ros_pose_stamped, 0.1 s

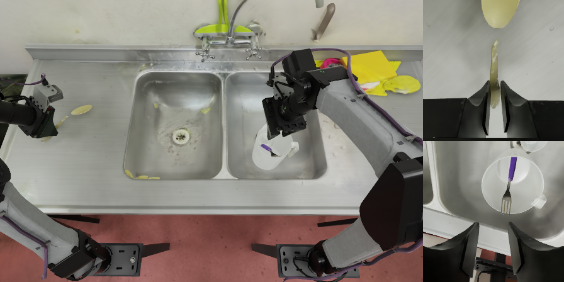R 335 -191 255, 16 17 -97, 25 -96 -13, 42. L 367 499 199, 30 -29 -91, -64 -77 3, 14. Camera 55 -5 870, 38 0 -92, 1 -100 0
right_pose: {position: {x: 0.3352, y: -0.1913, z: 0.2546}, orientation: {x: -0.986, y: -0.120, z: -0.090, w: 0.078}}
right_gripper: {position: 0.0422}
left_pose: {position: {x: 0.3666, y: 0.4986, z: 0.1993}, orientation: {x: 0.920, y: -0.329, z: 0.196, w: 0.087}}
left_gripper: {position: 0.0142}

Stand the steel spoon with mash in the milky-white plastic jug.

right_pose: {position: {x: 0.3573, y: -0.1397, z: 0.2928}, orientation: {x: -0.925, y: -0.225, z: -0.242, w: 0.187}}
right_gripper: {position: 0.0534}
left_pose: {position: {x: 0.4107, y: 0.4207, z: 0.2319}, orientation: {x: 0.866, y: -0.407, z: 0.262, w: 0.127}}
left_gripper: {position: 0.0000}
